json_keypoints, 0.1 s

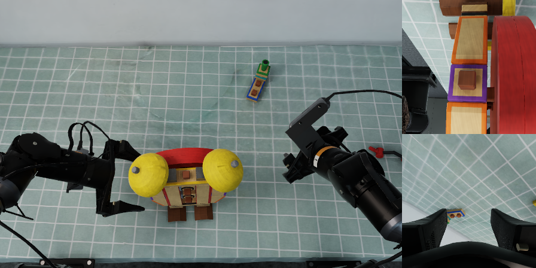R 267 -211 155, 52 10 -85, -60 76 -27, 58. L 187 128 153, -2 -73 -68, 100 -1 -3, 95. Camera -7 -3 852, 40 0 -92, 1 -100 0
{"right": {"points": [204.9, -223.2, 256.3, 290.6, -240.3, 165.2, 243.8, -181.0, 143.9]}, "left": {"points": [189.7, 216.1, 234.6, 244.4, 127.9, 151.3, 129.5, 128.7, 154.4]}}

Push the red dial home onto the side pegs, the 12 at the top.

{"right": {"points": [237.9, -209.9, 252.3, 329.3, -228.2, 166.8, 269.2, -189.2, 131.5]}, "left": {"points": [188.3, 206.8, 236.2, 252.4, 118.7, 159.5, 136.9, 111.2, 158.9]}}
